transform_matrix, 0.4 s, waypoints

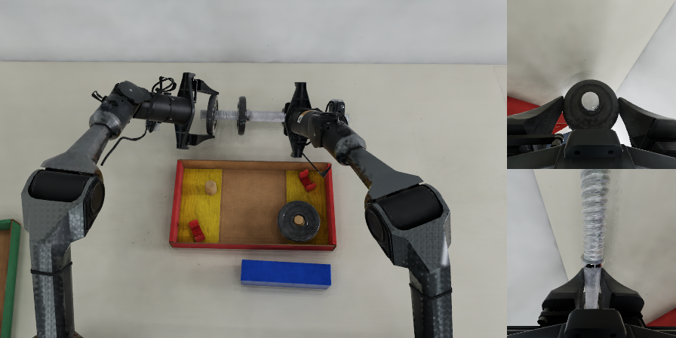R 545 -83 49, 59 27 -77, -80 1 -61, 24. L 535 101 70, 31 -67 -67, 87 -8 49, 94. Camera 11 0 909, 42 0 -91, 2 -100 1
right matrix: 0.155 -0.796 0.586 0.545 -0.964 0.008 0.267 -0.083 -0.217 -0.606 -0.766 0.049; gripper: 0.024
left matrix: 0.378 0.871 0.315 0.535 0.738 -0.079 -0.670 0.101 -0.559 0.485 -0.673 0.070; gripper: 0.094

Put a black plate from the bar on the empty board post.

right matrix: 0.143 -0.794 0.591 0.545 -0.965 0.021 0.261 -0.082 -0.220 -0.608 -0.763 0.043; gripper: 0.000
left matrix: 0.337 0.874 0.350 0.538 0.782 -0.053 -0.622 0.106 -0.525 0.483 -0.701 0.060; gripper: 0.052
